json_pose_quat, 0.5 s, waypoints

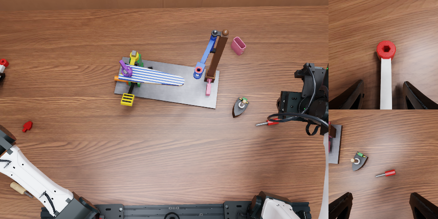R 271 -314 227, 43 -4 -90, -10 -100 0, 69. L 478 612 22, 69 -19 -70, -27 -96 -1, 44. Camera 27 32 912, 33 -1 -95, -2 -100 0
{"right": {"position": [0.271, -0.314, 0.227], "rotation": [0.009, 0.974, -0.048, 0.223], "gripper": 0.069}, "left": {"position": [0.478, 0.612, 0.022], "rotation": [0.050, 0.912, -0.129, 0.386], "gripper": 0.044}}

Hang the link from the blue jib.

{"right": {"position": [0.273, -0.314, 0.234], "rotation": [0.011, 0.972, -0.039, 0.233]}, "left": {"position": [0.489, 0.607, 0.017], "rotation": [0.049, 0.911, -0.130, 0.389]}}
